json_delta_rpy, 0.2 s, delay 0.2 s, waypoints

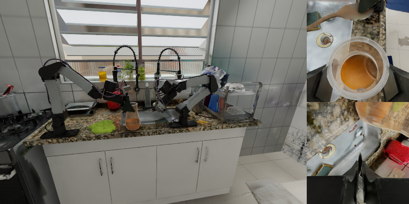R 44 -193 253, 16 67 -72, 17 70 69, 5. L 47 -49 273, 8 -93 -35, -100 -10 3, 75. Camera -793 -54 578, 94 -15 -30, -16 -99 0

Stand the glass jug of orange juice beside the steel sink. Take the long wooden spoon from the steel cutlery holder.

{"right": {"position": {"x": -1.6, "y": -0.8, "z": 1.4}, "rotation": {"roll": -0.2, "pitch": 0.0, "yaw": 0.6}, "grip": 0.00}, "left": {"position": {"x": -2.1, "y": 0.2, "z": -2.2}, "rotation": {"roll": -0.2, "pitch": 0.0, "yaw": -0.3}, "grip": 0.40}}
